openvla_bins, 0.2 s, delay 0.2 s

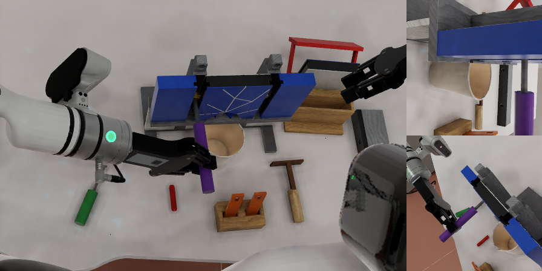R 209 -68 758, -78 42 46, 23 -50 84, 38. L 0 41 760, 73 20 65, 67 -36 -65, 17. Camera 860, 18 -39 -90

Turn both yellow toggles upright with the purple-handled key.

128 123 128 153 120 116 157 128 128 128 127 114 134 0
